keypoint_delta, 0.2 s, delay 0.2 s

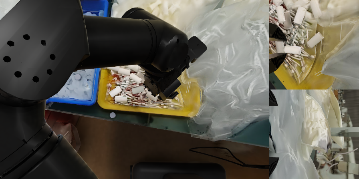R 682 535 175, -35 27 90, 93 1 36, 94. L 76 718 161, 0 100 1, 68 1 -74, 25. Camera 780, 1 97 22, 100 -1 0

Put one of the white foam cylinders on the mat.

L511500505500499494498500504
